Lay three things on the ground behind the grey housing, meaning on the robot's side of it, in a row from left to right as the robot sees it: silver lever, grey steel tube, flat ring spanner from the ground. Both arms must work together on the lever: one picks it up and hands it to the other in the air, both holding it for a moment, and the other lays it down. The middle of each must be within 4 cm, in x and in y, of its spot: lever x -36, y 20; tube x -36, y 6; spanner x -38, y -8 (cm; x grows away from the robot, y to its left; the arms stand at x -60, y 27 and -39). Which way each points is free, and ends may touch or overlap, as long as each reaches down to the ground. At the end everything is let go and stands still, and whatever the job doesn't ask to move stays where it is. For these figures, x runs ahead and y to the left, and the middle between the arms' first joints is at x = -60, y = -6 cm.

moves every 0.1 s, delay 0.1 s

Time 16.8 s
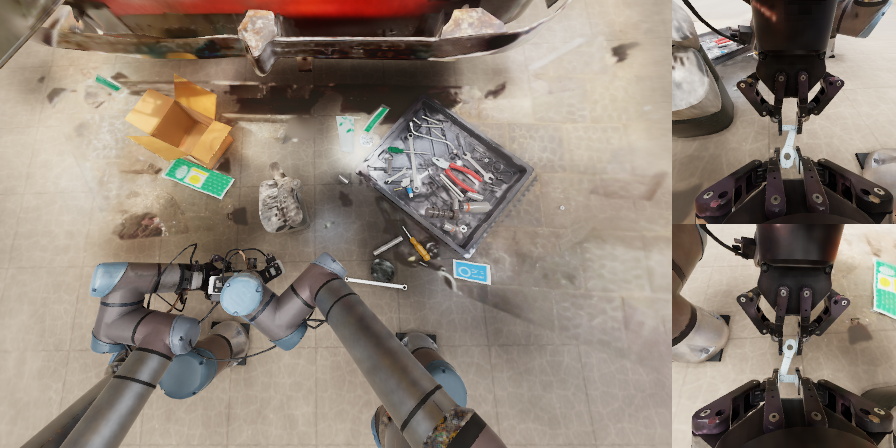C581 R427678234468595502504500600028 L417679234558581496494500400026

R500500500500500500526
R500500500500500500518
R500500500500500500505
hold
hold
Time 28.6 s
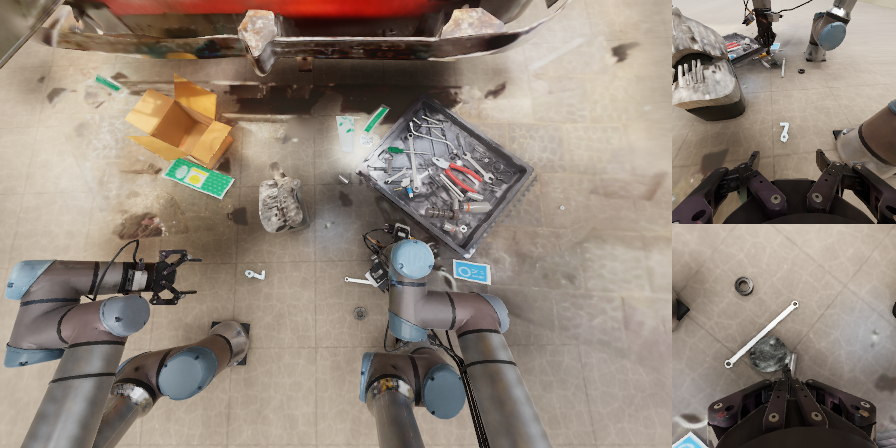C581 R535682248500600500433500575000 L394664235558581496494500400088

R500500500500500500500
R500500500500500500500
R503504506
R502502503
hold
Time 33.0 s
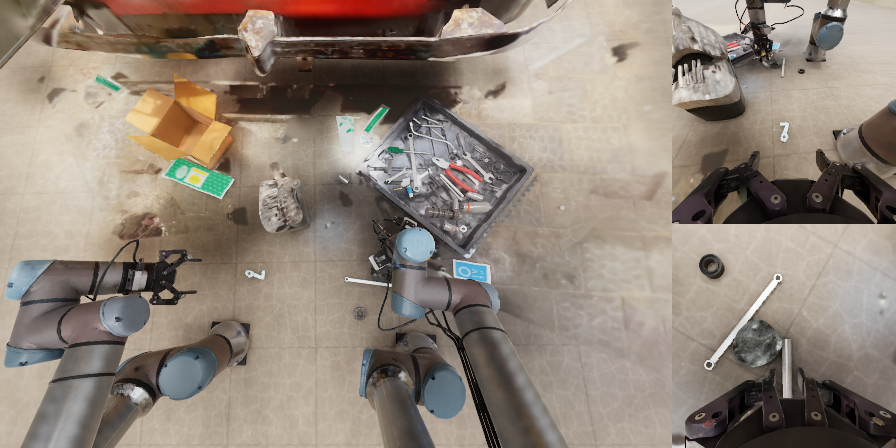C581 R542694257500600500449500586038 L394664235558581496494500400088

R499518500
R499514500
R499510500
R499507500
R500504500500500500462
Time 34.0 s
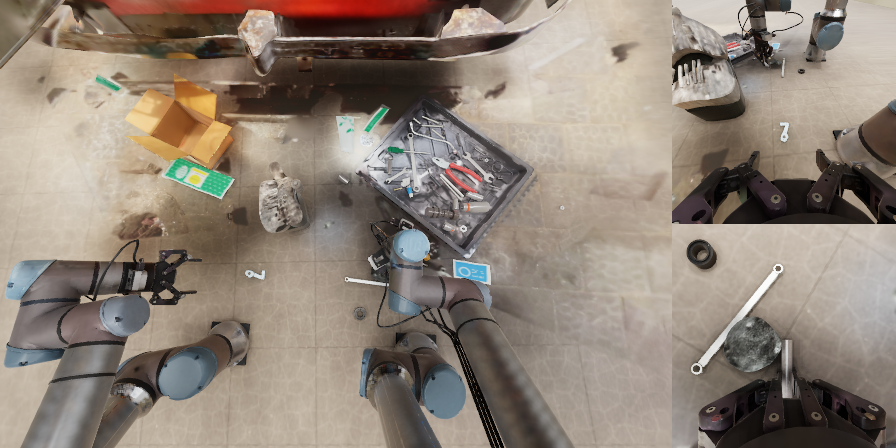C581 R542700257500600500448500586017 L394664235558581496494500400088

R500500499500500500484
R500500499500500500484
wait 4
R497484497
R494467495500499500490
R481454487500491500490
R469446480501484500490
R457445471501477500490
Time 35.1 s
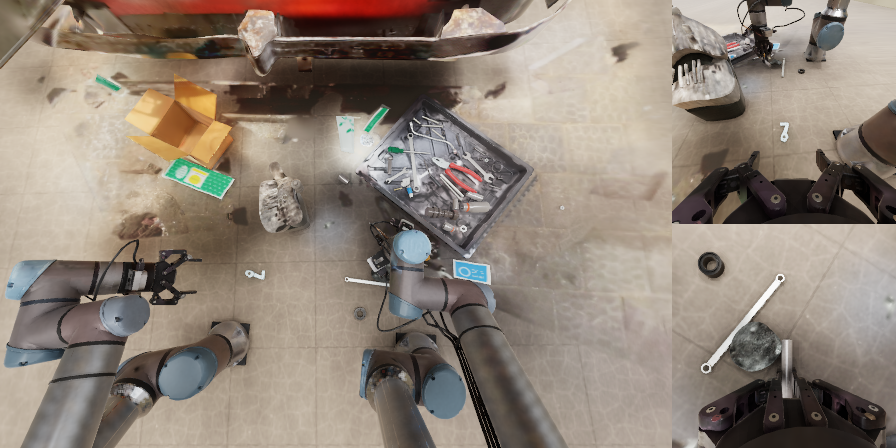C581 R540694255500600499447501585017 L394664235558581496494500400088

R449446464500473500490
R448451463500473500490
R450455464500474500490
R463467473500481500490
R476478482500487500490
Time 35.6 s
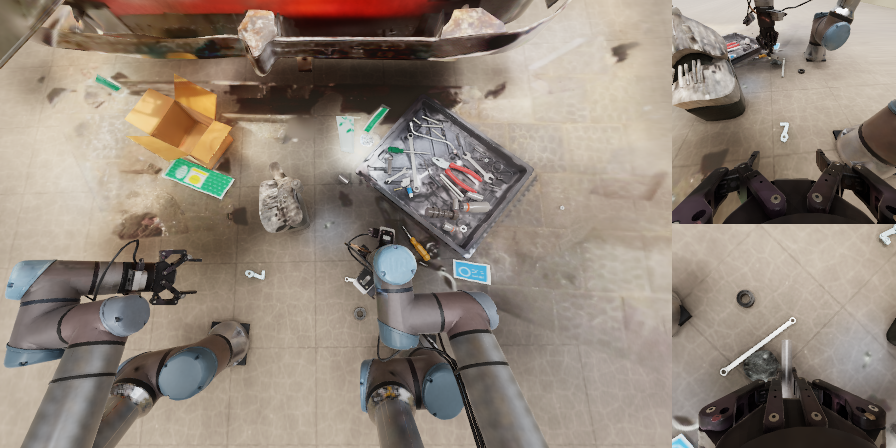C581 R526680245500600500427501568017 L394664235558581496494500400088

R486487490500493500490
R493493495501496500490
R497495498
R498497500
R499498500
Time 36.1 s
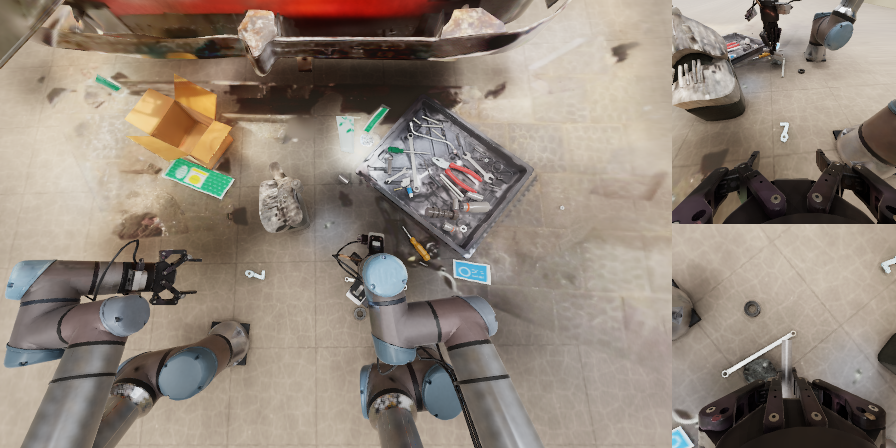C581 R521676242500600500422500562017 L394664235558581496494500400088

hold
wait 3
R495501502499498500490
R478503506499493500490
R452507511499485500490
R420514512500476500490
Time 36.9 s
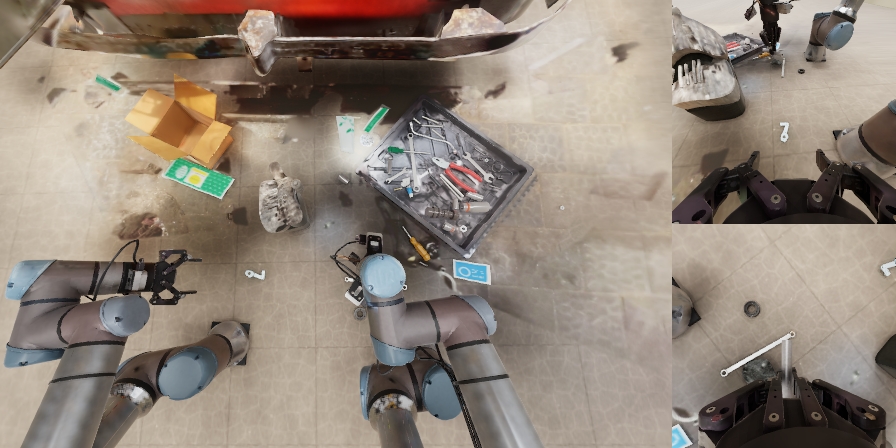C581 R519675242500600500420500560017 L394664235558581496494500400088

R389523507500469500490
R363534496500463500490
R387530492500470500490
R380537479500469500490
R382541467500470500490
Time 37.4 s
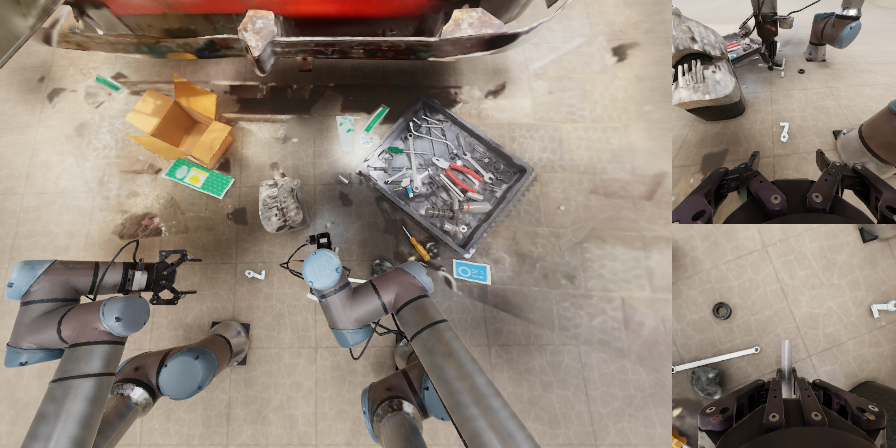C581 R489681244500600500406500533017 L394664235558581496494500400088

R408534470500477500490
R414535465500479500490
R434529469500484500490
R454521476500489500490
R472514484500493500490
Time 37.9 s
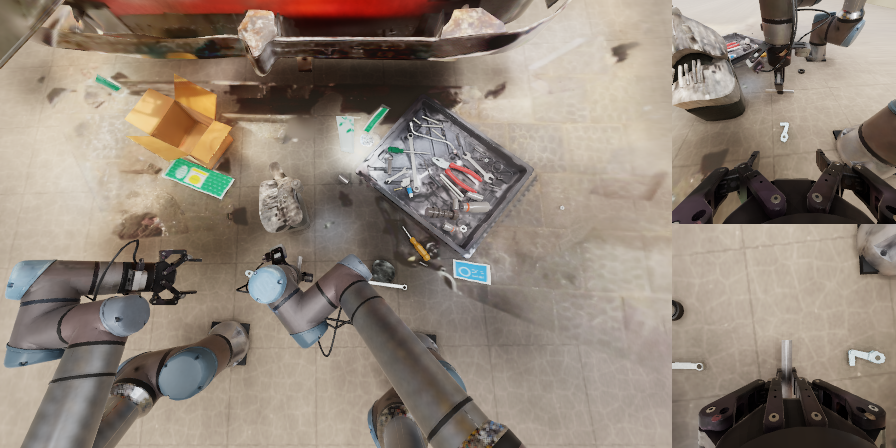C581 R461691235500600500400500509017 L394664235558581496494500400088

R485508491499496500490
R493505495
R497503498
R498502498
hold
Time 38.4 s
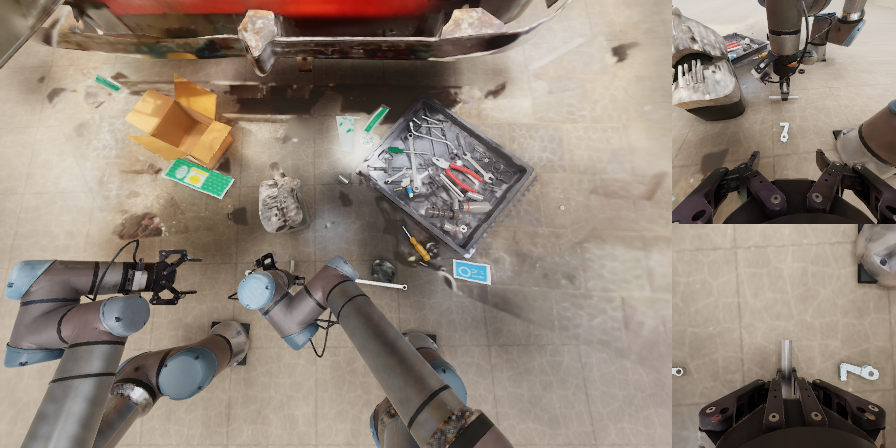C581 R456694232500600500400500505017 L394664235558581496494500400088

hold
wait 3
R501504501
R501509501
R501513501
R501517500
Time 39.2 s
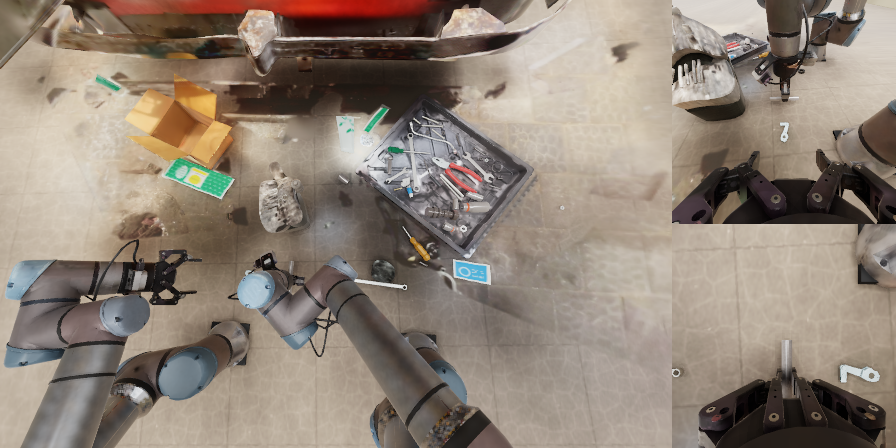C581 R455695232500600500400500504017 L394664235558581496494500400088

R501516500
R501513500
R501510500
R501507500
R501505500501500500525
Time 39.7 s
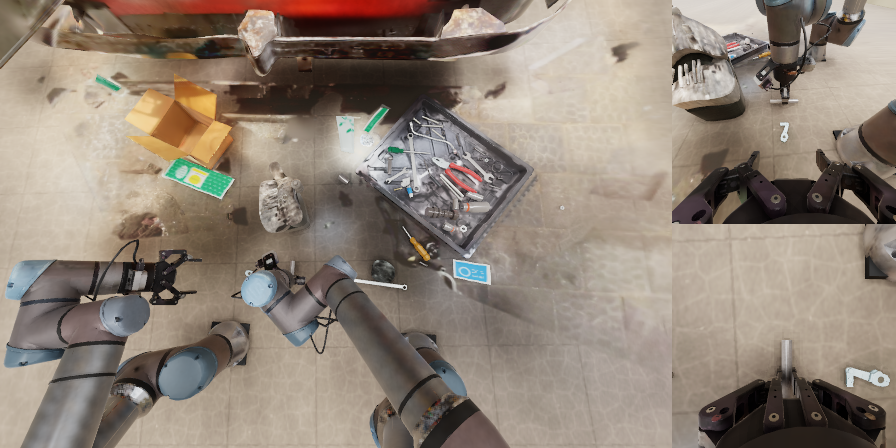C581 R455699232500600500400500504017 L394664235558581496494500400088

R501503500501500500526
R501502500500500500526
R501501500500500500525
R501501500500500500516
hold
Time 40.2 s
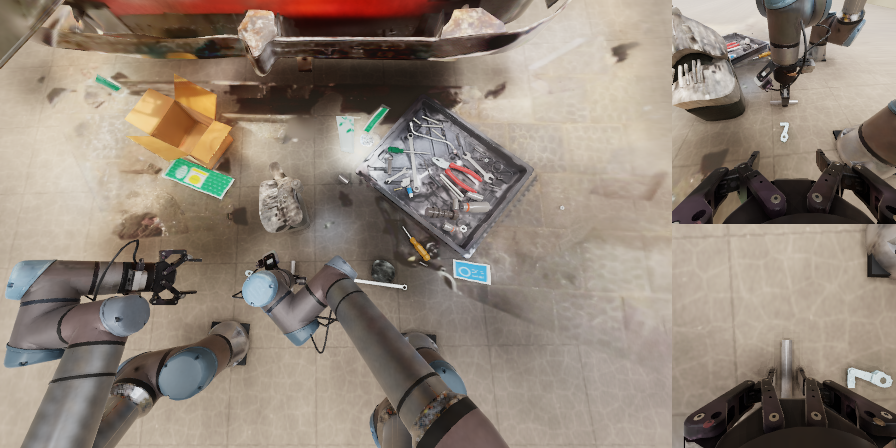C581 R455700232500600500400500504041 L394664235558581496494500400088

hold
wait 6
R500481500500501500494
R500462500500501500494
R499446500500507500488
R499436501500512500488
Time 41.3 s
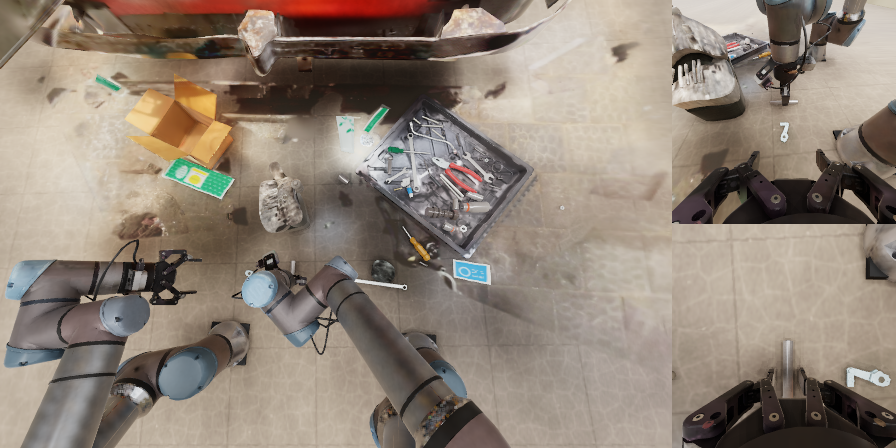C581 R456697232500600500400500505039 L394664235558581496494500400088

R499449500500511500494
R499464500500509500494
R500478500500505500500
R499488500
R499493500
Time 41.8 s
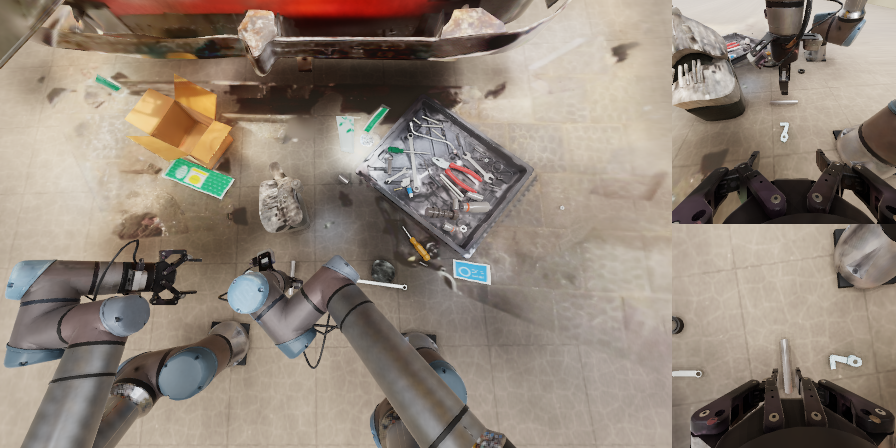C581 R456684232500600499401501514030 L394664235558581496494500400088

R499496500
R499498500
hold
hold
hold
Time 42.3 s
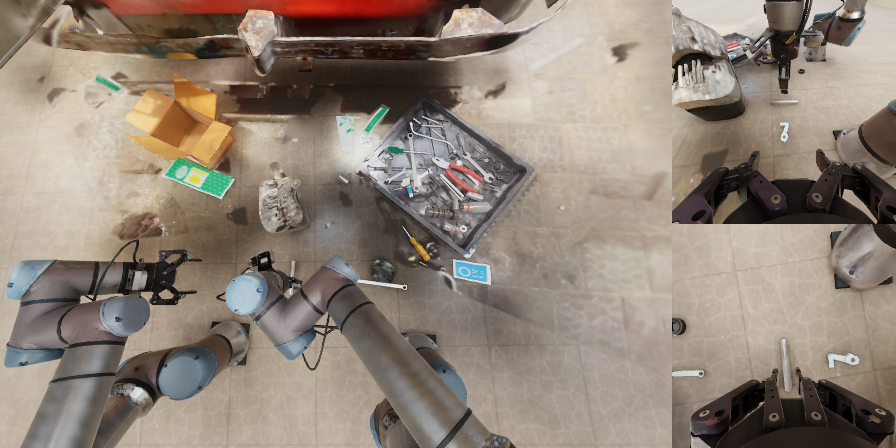C581 R455682232500600500401500515030 L394664235558581496494500400088

hold
R504500501500502500500
R516500505500509500500
R534499510500519500500
R555500514500531500500
R575500516500542500500
R592502514500552500500
R604505509500560500500
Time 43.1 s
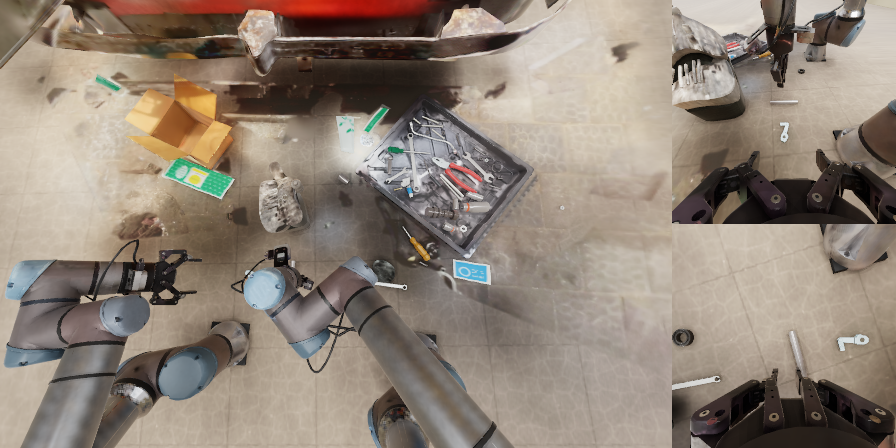C581 R467682235500600500407500536030 L394664235558581496494500400088

R611509502500566500500
R611513493500570500500
R607517485500571500500
R599521478500569500500
R587523473500565500500
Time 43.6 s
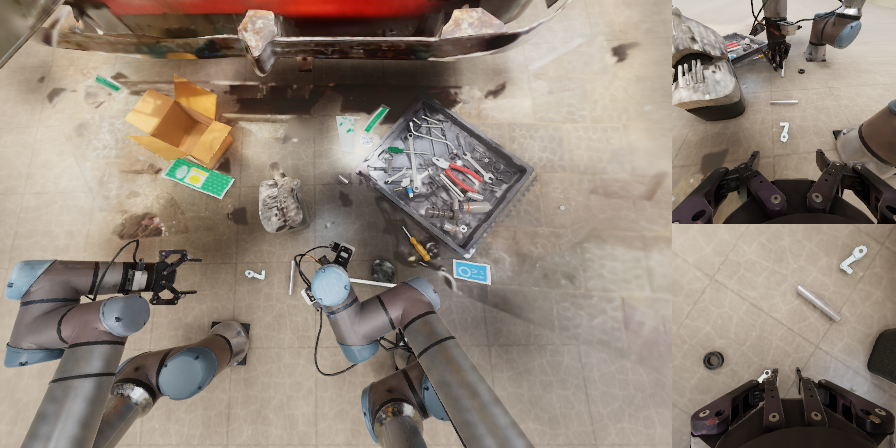C581 R499684236500600500450500587030 L394664235558581496494500400088

R574523472500557500500
R558521474500548500500
R542517479500535500500
R526512486499523500500
R515508491499514500500
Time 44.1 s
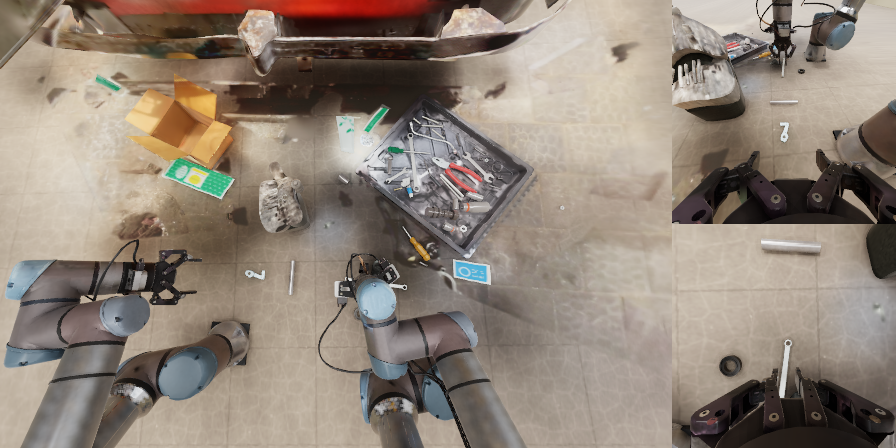C581 R519690229500600500504500600030 L394664235558581496494500400088

R508504495499507500500
R504503497500504500500
R502502498
R502501498
R501501499
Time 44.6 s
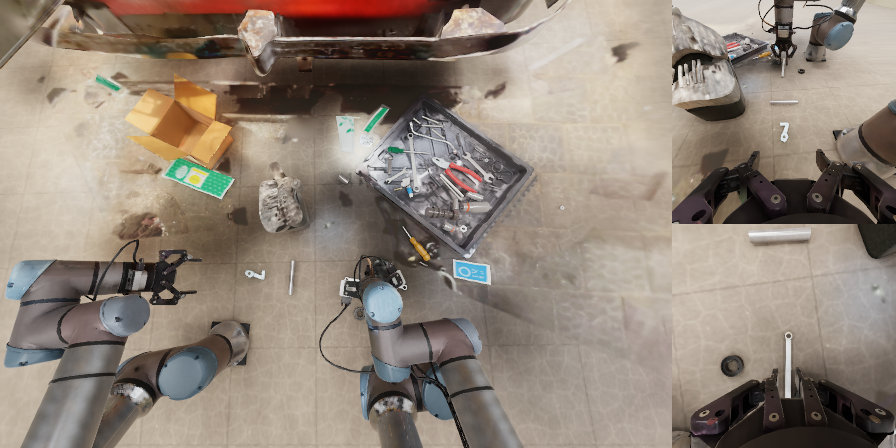C581 R522691227500600500513500599030 L394664235558581496494500400088

hold
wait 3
R499505502
R498510503
R498515504
R497519503
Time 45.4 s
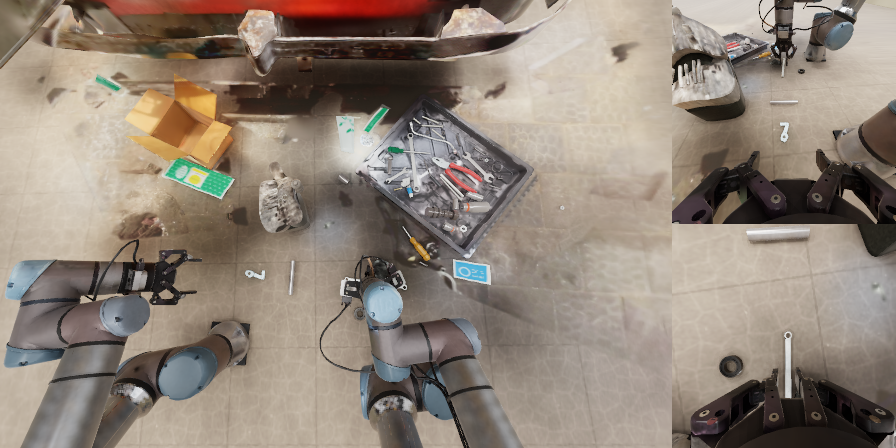C581 R522692228500600500513500599030 L394664235558581496494500400088

R498521503
R498522502
R499518501
R499514500
R500510500
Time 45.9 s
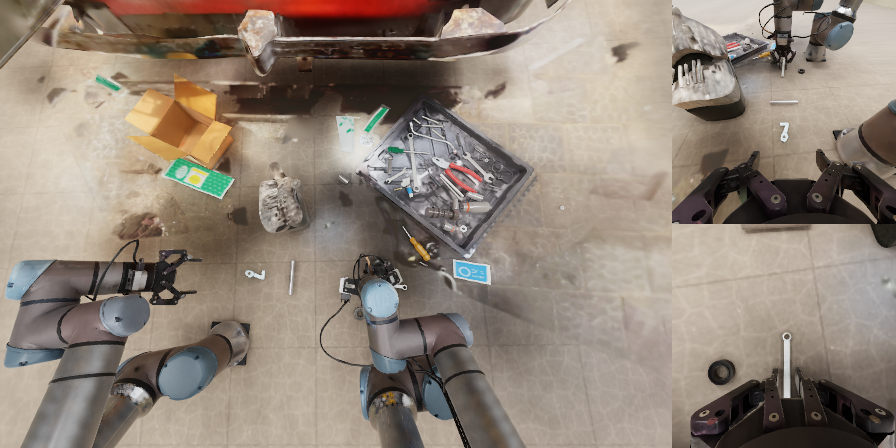C581 R522698229500600500513500599030 L394664235558581496494500400088

R500507499
R500504499499501500470
R500502499499501500470
R500501500499501500470
hold
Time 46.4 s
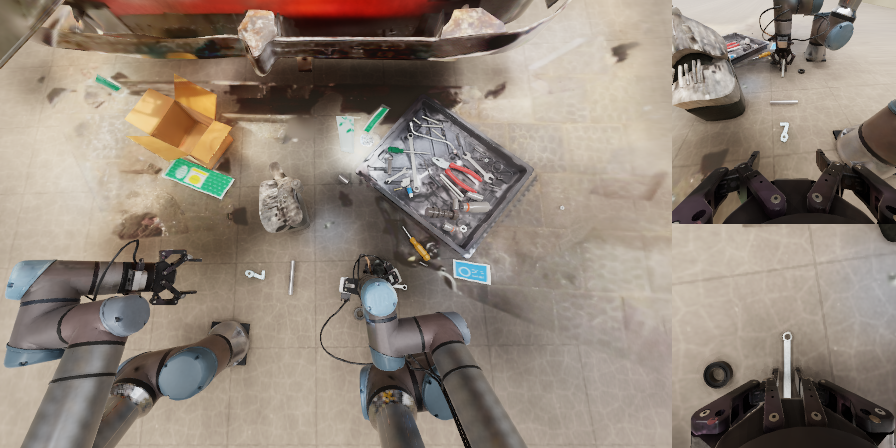C581 R522700228500600500514500599022 L394664235558581496494500400088

R500500500500500500485
R500500500500500500488
R500500500500500500488
R500500500500500500488
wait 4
R500481500
R500462500500499500490
R499447501500493500490
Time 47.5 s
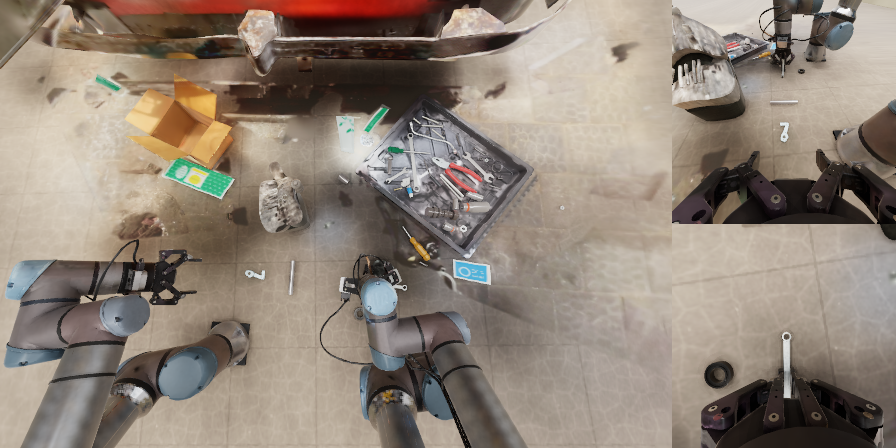C581 R522699228500600499514501599012 L394664235558581496494500400088

R499437501501488500490
R499450500501488500490
R500464500501491500490
R500479500500494500490
R500489500500497500490
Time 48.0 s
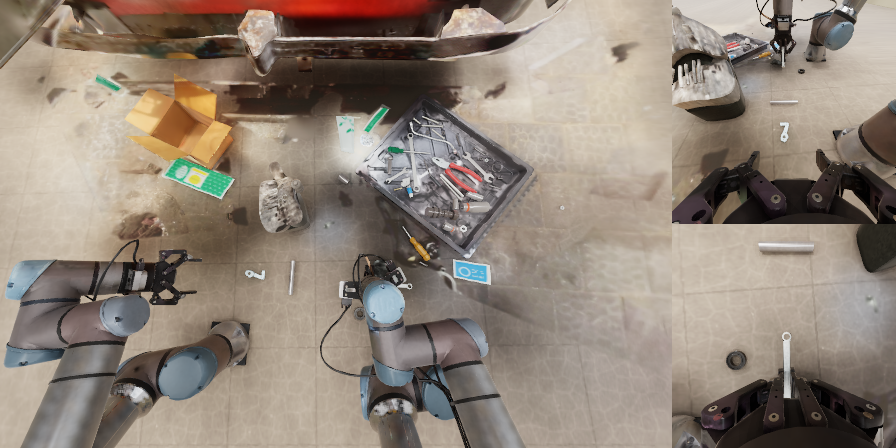C581 R522686228500600500506500600012 L394664235558581496494500400088

R500494500
R500497501
R500498501
hold
hold
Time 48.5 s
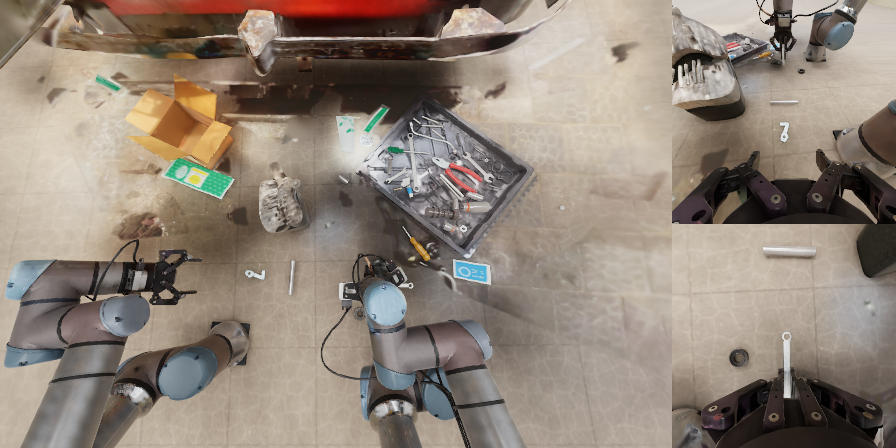C581 R522683228500600500503500600012 L394664235558581496494500400088

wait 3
R495502500500496500490
R482504499500485500490
R463509497500469500490
R442514493500452500490
R424520486500438500490
R412526477500430500490
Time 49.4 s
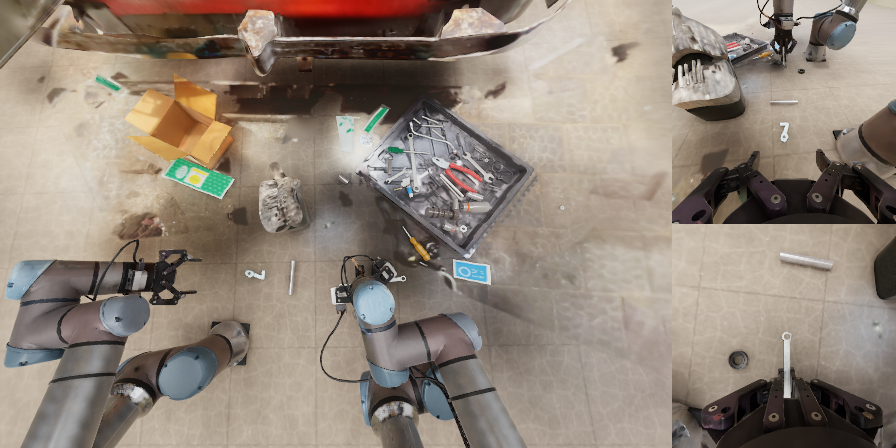C581 R517684228500600500488500599012 L394664235558581496494500400088

R409529469500428500490
R415529464500434500490
R433525467500447500490
R454517475500464500490
R473511484500479500490
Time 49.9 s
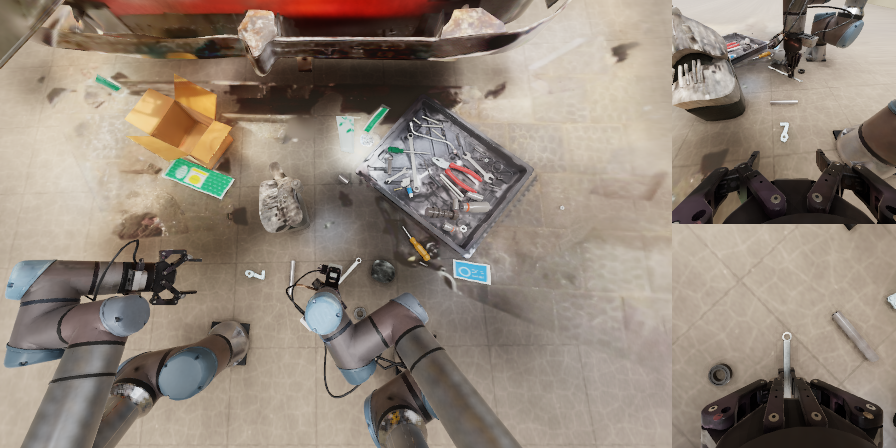C581 R492692221500600500427500569012 L394664235558581496494500400088

R486506491500489500490
R493503496500495500490
R497501498
R498500499
hold
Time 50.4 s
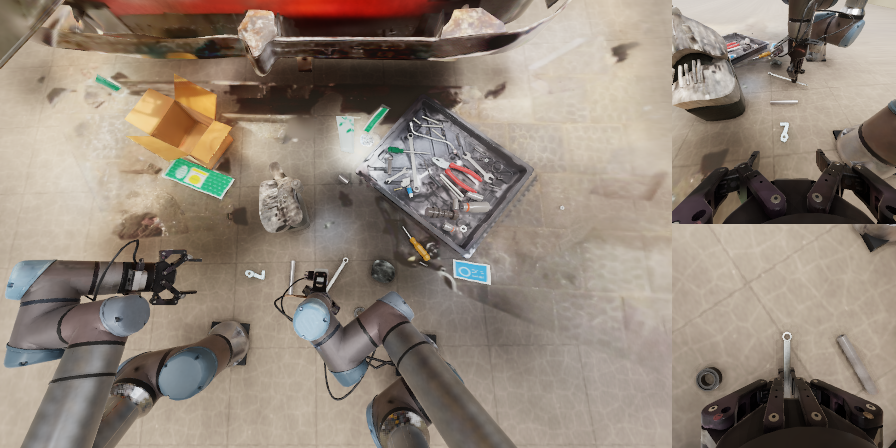C581 R485694217500600500416500555012 L394664235558581496494500400088

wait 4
R501505500
R501510500
R501514500
R501518499
R501516500
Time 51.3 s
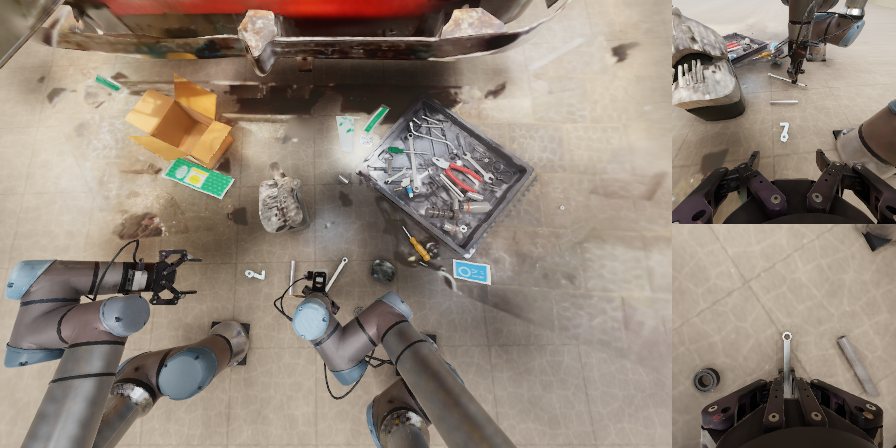C581 R485696217500600500416500554012 L394664235558581496494500400088

R501514500
R501510500
R501507500
R501504500500500500532
R501503499500500500532
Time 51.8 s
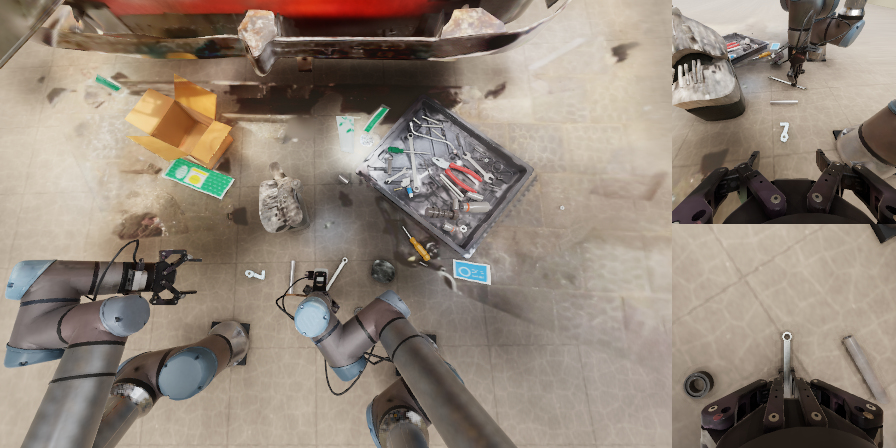C581 R485699217500600500416500554012 L394664235558581496494500400088

R501502499500500500532
R501501499500500500532
R501501500500500500521
R500501500500500500507
hold
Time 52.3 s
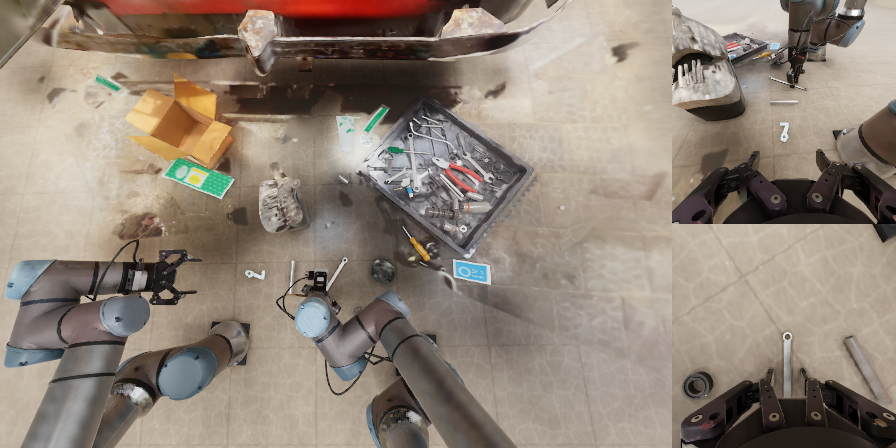C581 R485700217500600500416500554044 L394664235558581496494500400088

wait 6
R502484500500500500508
R504470500500500500508
R514454500500500500518
R523443500500500500518
R534438499500500500520
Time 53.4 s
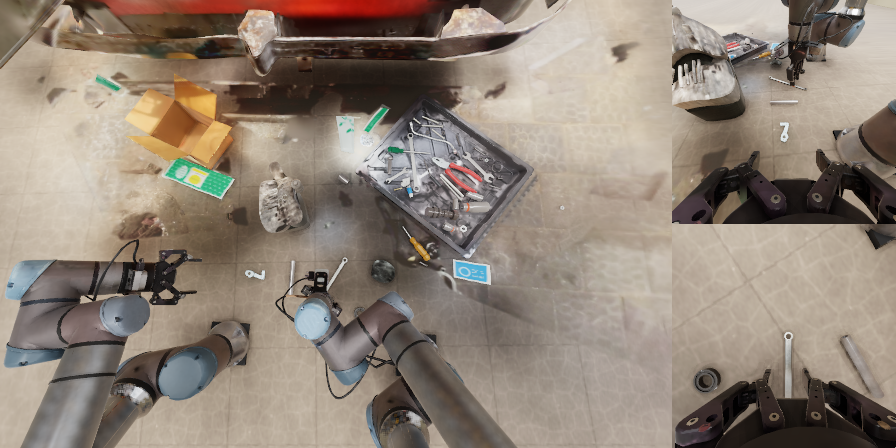C581 R486695217500600500416500554052 L394664235558581496494500400088

R542437498500500500519
R547437497500500500520
R549438497500500500519
R546444497500500500516
R543449497501500500516
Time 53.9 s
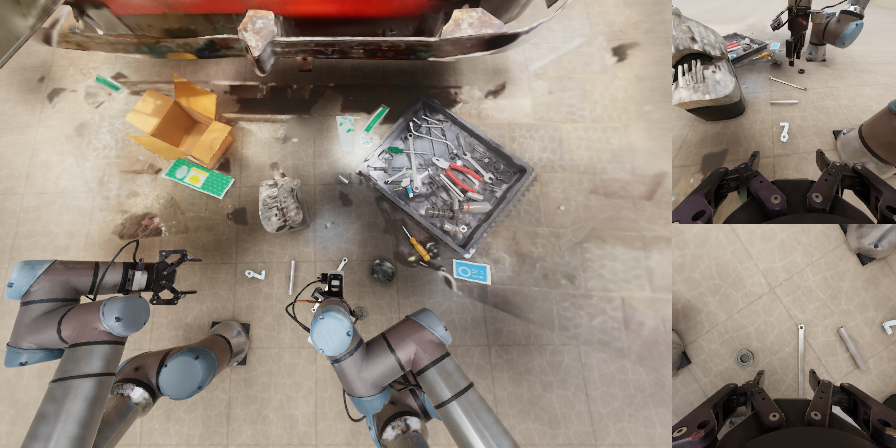C581 R498676217500600499416500554077 L394664235558581496494500400088

R531463498501500500506
R521476498501500500506
R512486499
R506493500
R503496500
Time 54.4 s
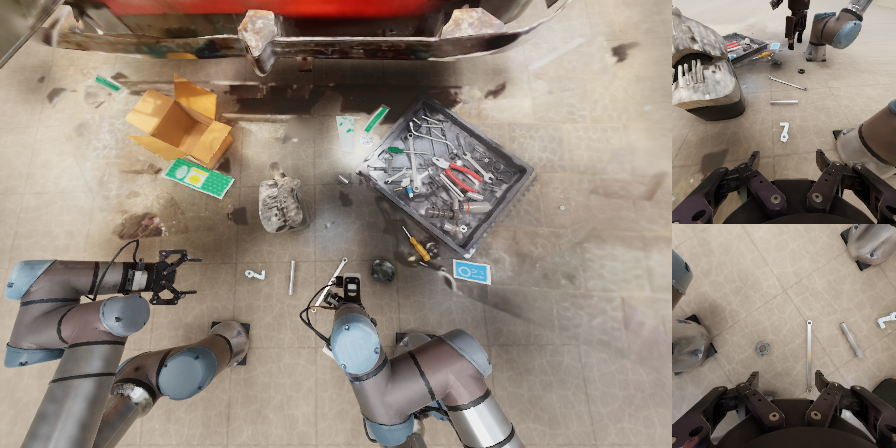C581 R507666216500600500416500554087 L394664235558581496494500400088

R501498501
hold
hold
hold
hold
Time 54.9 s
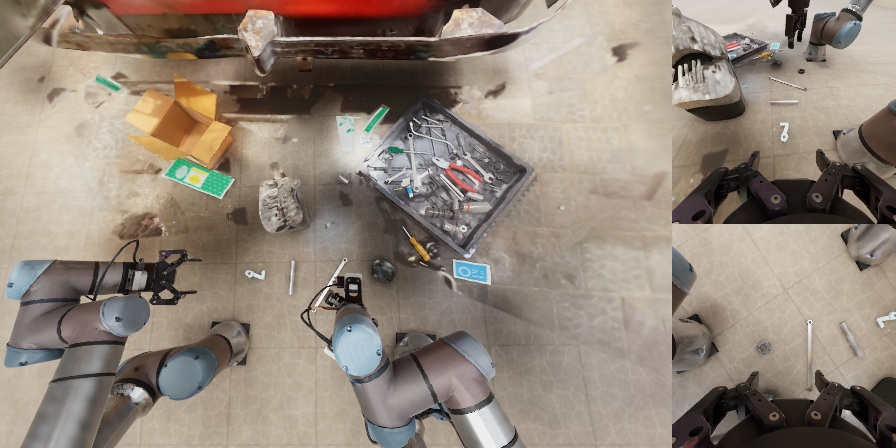C581 R507665216500600500416500554087 L394664235558581496494500400088

hold
hold
hold
hold
hold
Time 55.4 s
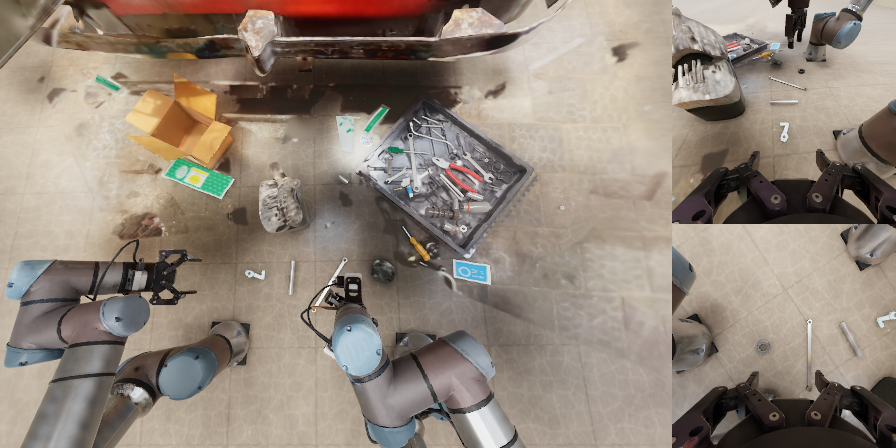C581 R507665216500600500416500554087 L394664235558581496494500400088

hold
hold
hold
hold
hold
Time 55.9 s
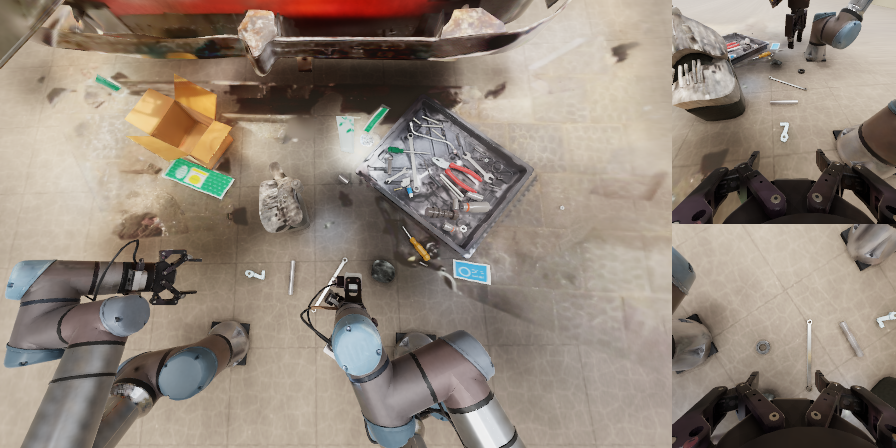C581 R507665216500600500416500554087 L394664235558581496494500400088

done
